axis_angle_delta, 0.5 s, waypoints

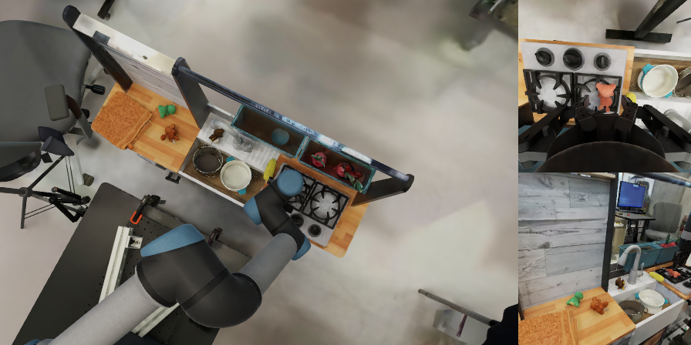R 724 -158 260, 0 -1 -100, -9 100 -1, 66. Camera 595 -127 1615, 10 6 -99, 48 -88 0

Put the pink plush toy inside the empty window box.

position: 0.4 0.5 -4.3; rotation: 0.05 0.12 -0.99 3.3; gripper: 6.6
